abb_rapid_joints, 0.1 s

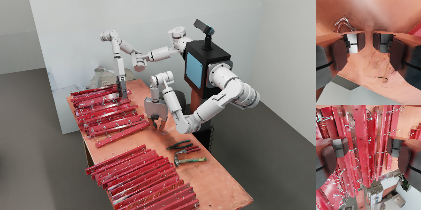R joints 164 -74 67 66 -117 119 -149, 514 -255 176, 3 43 -90, -2 90 43, 101. L joints -125 -109 155 -98 -40 118 -139, 328 -8 12, -13 -15 -98, 76 -65 0, 27. Camera 871 1474 1298, -28 -78 -56, -94 34 0
T_ROB_R: MoveAbsJ [163.5,-74.0,67.0,65.9,-116.6,119.0,-149.2], vmax, fine, tool0;
T_ROB_R: g_MoveTo 100.5;
T_ROB_L: MoveAbsJ [-125.3,-109.1,154.8,-98.3,-39.6,117.8,-139.1], vmax, fine, tool0;
T_ROB_L: g_MoveTo 27.3;

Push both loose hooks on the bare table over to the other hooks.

T_ROB_R: MoveAbsJ [163.4,-74.2,66.9,66.1,-116.5,119.1,-149.1], vmax, fine, tool0;
T_ROB_R: g_MoveTo 101.0;
T_ROB_L: MoveAbsJ [-124.2,-109.5,154.6,-98.6,-39.0,117.1,-141.9], vmax, fine, tool0;
T_ROB_L: g_MoveTo 25.7;
